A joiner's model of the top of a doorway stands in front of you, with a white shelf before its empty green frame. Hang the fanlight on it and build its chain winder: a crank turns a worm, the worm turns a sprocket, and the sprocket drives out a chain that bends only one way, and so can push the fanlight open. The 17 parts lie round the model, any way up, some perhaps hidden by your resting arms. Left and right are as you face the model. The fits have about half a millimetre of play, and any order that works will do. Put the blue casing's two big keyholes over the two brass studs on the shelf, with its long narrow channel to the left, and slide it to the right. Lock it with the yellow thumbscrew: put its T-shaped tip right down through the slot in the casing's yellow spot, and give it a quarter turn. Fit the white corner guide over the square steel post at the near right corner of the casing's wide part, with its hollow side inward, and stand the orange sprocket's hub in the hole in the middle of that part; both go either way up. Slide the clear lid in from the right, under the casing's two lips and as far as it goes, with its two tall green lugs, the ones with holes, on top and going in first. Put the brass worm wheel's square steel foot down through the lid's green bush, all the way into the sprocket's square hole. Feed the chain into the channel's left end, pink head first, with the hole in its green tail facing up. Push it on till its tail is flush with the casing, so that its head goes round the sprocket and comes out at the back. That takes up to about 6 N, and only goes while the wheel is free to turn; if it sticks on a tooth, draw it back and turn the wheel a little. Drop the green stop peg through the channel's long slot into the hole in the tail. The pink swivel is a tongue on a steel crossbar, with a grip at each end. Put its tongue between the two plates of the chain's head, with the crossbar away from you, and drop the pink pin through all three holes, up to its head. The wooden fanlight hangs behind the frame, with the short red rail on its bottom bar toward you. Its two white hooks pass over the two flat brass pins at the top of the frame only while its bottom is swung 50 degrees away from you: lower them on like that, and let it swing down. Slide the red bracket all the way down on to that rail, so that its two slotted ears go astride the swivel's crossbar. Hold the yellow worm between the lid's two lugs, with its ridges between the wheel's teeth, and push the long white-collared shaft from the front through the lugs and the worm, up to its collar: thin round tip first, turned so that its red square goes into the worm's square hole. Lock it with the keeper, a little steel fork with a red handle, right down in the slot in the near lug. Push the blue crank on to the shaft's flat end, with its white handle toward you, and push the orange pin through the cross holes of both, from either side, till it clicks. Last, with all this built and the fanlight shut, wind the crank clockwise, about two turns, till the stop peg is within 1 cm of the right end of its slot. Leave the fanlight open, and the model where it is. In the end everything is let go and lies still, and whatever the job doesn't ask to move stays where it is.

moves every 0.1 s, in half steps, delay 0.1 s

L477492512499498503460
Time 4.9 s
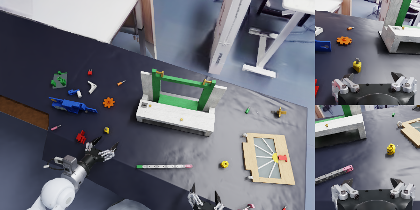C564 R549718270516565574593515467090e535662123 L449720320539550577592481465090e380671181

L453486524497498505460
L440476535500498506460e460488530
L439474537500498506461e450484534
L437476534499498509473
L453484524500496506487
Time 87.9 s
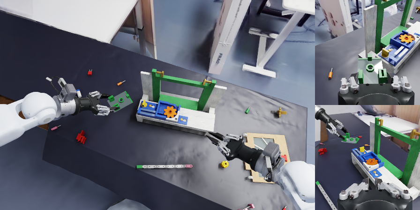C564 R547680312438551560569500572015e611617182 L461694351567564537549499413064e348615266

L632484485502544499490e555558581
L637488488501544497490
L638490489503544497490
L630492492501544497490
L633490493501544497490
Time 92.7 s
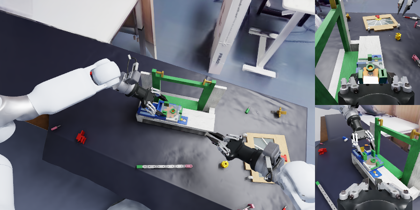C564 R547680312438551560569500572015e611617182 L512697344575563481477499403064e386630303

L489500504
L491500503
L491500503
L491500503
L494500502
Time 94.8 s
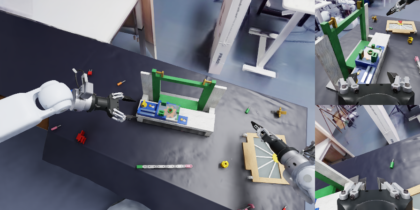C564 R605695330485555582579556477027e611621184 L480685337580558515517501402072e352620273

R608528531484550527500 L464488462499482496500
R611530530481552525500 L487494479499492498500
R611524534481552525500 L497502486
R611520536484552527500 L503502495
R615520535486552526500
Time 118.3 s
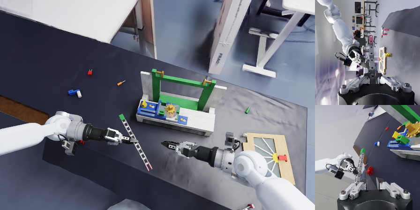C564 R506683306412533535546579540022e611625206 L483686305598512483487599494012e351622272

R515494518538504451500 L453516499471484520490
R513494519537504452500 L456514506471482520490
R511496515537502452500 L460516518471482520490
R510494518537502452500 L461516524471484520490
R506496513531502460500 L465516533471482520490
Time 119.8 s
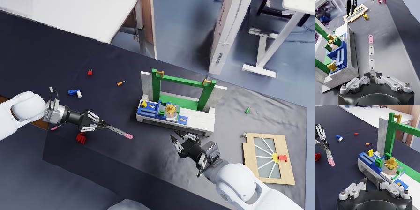C564 R514685315452558566581500559022e612620201 L452701326578562494464537415012e346615263

L477516588474480522490
L478516596474480522490
L477518601472480522490
L487512587477484518490e553526569
L494508570482486515490e548524554
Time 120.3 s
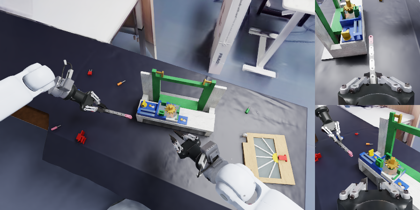C564 R514685315452558566581500559022e612620201 L447706346566574487473507404012e356618280

L506508536492490507490
L513504513
L510502499
L509500497
L506500498
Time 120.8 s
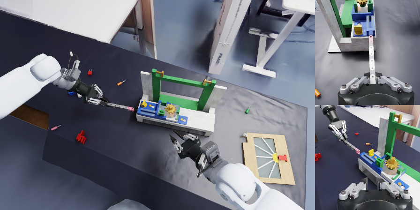C564 R514685315452558566581500559022e612620201 L449706353564576486478501402012e361621286

hold
hold
hold
hold
hold
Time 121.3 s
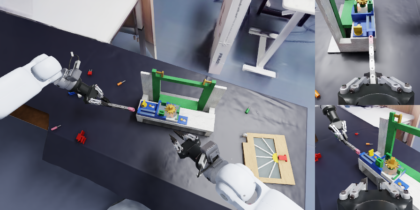C564 R514685315452558566581500559022e612620201 L449707352563576486478500402012e361621286

hold
hold
L506500500
L512500498498502501490
L511500496
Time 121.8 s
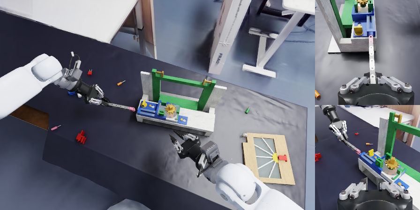C564 R514685315452558566581500559022e612620201 L450707352563576486478500402012e362621286

L508500497
L506500498
L506500498
L504500499
L502500499
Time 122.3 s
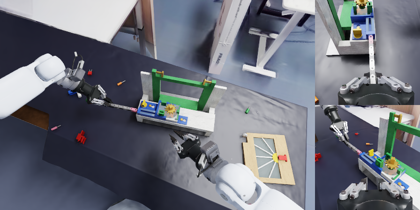C564 R514685315452558566581500559022e612620201 L452707352563576485477499403012e363621287

L504500499
L508500499
L512500498
L514500497
L515500495
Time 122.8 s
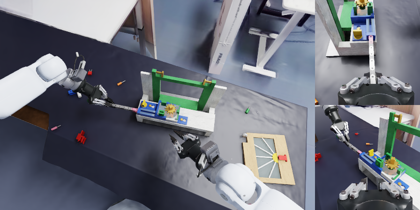C564 R514685315452558566581500559022e612620201 L454707351563576485478499403012e363621288

L515500495
L513498496
L514498497
L516498497
L516498497
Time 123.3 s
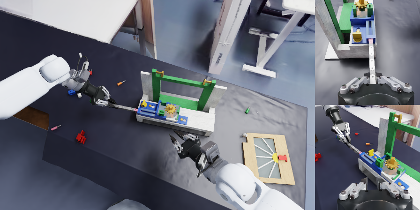C564 R514685315452558566581500559022e612620201 L457707351563576485478499403012e364622289

L512498498
L512498498
L514498497
L516498497
L512498498
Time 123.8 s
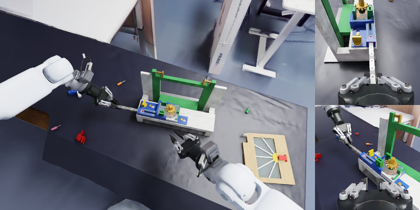C564 R514685315452558566581500559022e612620201 L460707350563576485478499403012e365622289

L512498498
L514498497
L518498496
L514498497
L512498498
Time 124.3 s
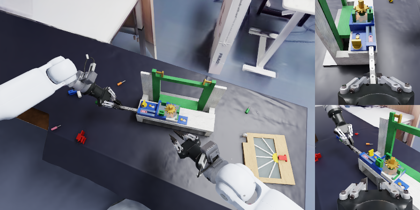C564 R514685315452558566581500559022e612620201 L463707349563576485478499403012e365622290

L512498498
L516498497
L514498497
L514498497
L514498497
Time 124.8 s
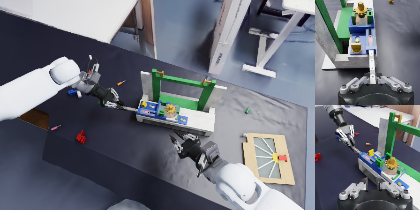C564 R514685315452558566581500559022e612620201 L466707348563576485478499403012e366622291

L516498497
L512498498
L512498498
L514498497
L516498497
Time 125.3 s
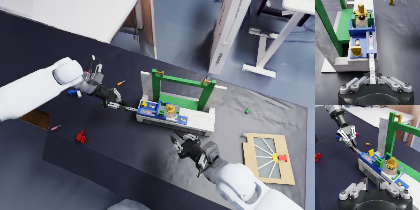C564 R514685315452558566581500559022e612620201 L469707348563576485478499403012e367623292

L514498497
L514498497
L514498497
L516498497
L512498498e503512501
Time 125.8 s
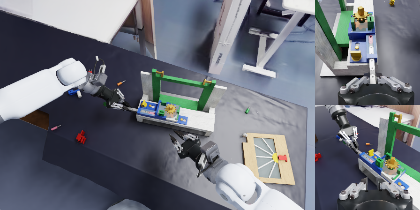C564 R514685315452558566581500559022e612620201 L473707347563576485478499403012e369623293

L512498498e504512501
L513498496
L518500496
L514500497
L511498496
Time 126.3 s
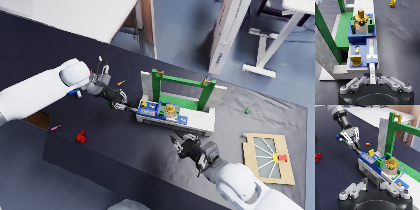C564 R514685315452558566581500559022e612620201 L476707346563576485477499403012e370624293

L509498497
L509498497
L506500498
hold
hold
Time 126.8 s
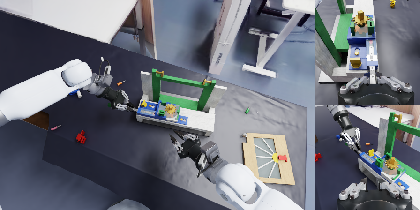C564 R514685315452558566581500559022e612620201 L477707346563577485478499403012e370625294

L502498499498500501514
L502498499498500501512
L501500502500500500509
L497500503
hold
hold
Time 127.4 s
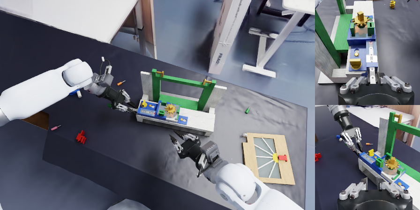C564 R514685315452558566581500559022e612620201 L478707346563576485477499403022e370624294

hold
L498478501
L498456501
L483458506
L465474508
L445490512
L438494517
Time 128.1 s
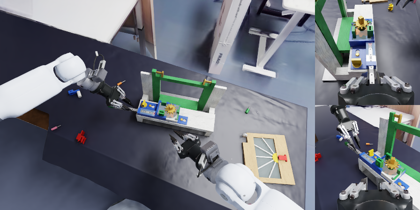C564 R514685315452558566581500559022e612620201 L472700347563576484477499403022e367622292

L434498518
L434498518
L434500516
L434500516e483506480
L434500516e484506482
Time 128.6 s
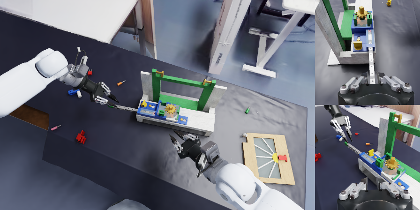C564 R514685315452558566581500559022e612620201 L456699350563576484477499403022e363621287

L438500517
L460502512
L465502508
L466502505
L465504508
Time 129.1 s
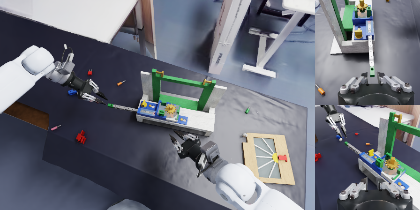C564 R514685315452558566581500559022e612620201 L444698353563576485477499403022e360621285

L486514503500500500478
L502522499500500500478
L508522497500500500488
L507518496
L506516494
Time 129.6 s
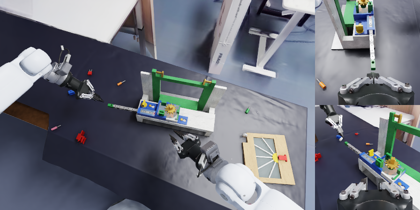C564 R514685315452558566581500559022e612620201 L442701355563576486478500402000e360622284

L509518495
L510518492
L510518492
L506512494
L504506494
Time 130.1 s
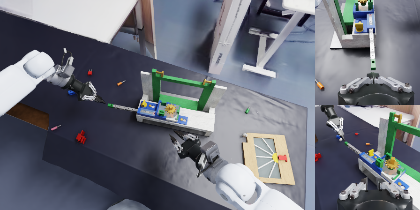C564 R514685315452558566581500559022e612620201 L443704354563576486478500402000e360622285

L503504497
L503504497
L501502497
hold
hold
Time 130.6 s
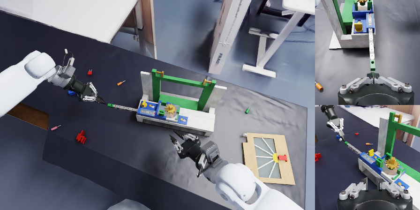C564 R514685315452558566581500559022e612620201 L443705354563576485478499403000e361623285

L506502498
L511502496
L515500495
L512500498
L512500498
L514500497
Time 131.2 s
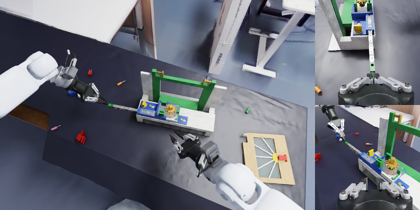C564 R514685315452558566581500559022e612620201 L446705353563576485478499403000e361623285

L516500497
L514500497
L514500497
L514500497
L516500497
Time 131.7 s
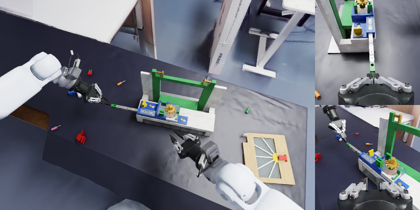C564 R514685315452558566581500559022e612620201 L449705352563576485478500403000e362623286

L511500496
L513500496
L514500497
L516500497
L514500497
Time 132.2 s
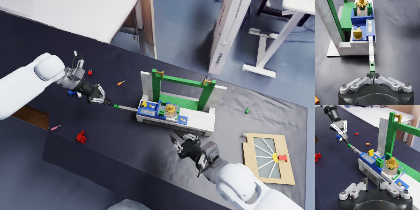C564 R514685315452558566581500559022e612620201 L453705352563576485478500403000e362623287

L514500497
L514498497
L515498495
L512498498
L514498497
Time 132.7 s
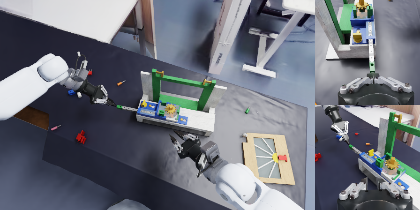C564 R514685315452558566581500559022e612620201 L456705351563576485477499403000e363624287

L515498499
L516498497
L514498497
L514498497
L516498497
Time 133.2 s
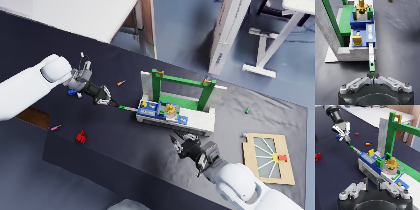C564 R514685315452558566581500559022e612620201 L459706350563577485478499403000e364624288

L518498496
L516498497
L516498497
L518498496
L520498496
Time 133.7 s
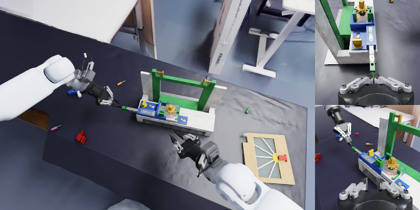C564 R514685315452558566581500559022e612620201 L462706350563577485478500403000e365624289

L518496496
L516496497
L518496496
L520496496
L518496496
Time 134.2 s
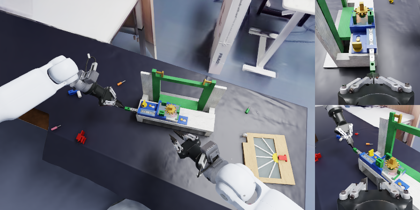C564 R514685315452558566581500559022e612620201 L465706349562577485478499403000e366625290

L518496496
L520496496
L521496495
L517496494
L517496494
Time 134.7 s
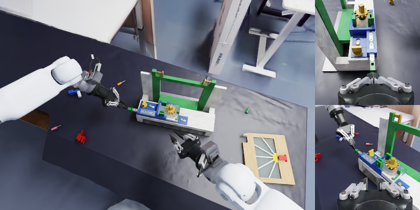C564 R514685315452558566581500559022e612620201 L468706348562577485478500403000e367625291

L518496496
L521496495
L518496496
L518496496
L518496496
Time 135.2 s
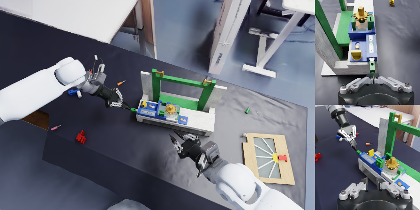C564 R514685315452558566581500559022e612620201 L472706347562577485478499403000e368625292

L518496496
L516496497
L516496497
L518496496
L520496496
